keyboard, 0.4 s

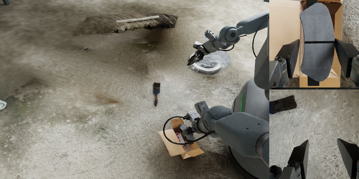R 354 808 1027, -54 82 20, 34 0 94, 40. L 259 854 527, -15 92 37, 93 0 36, 46. Camera 993, 0 72 70, 100 0 0

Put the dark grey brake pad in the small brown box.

L> d4 w3 e1 x17
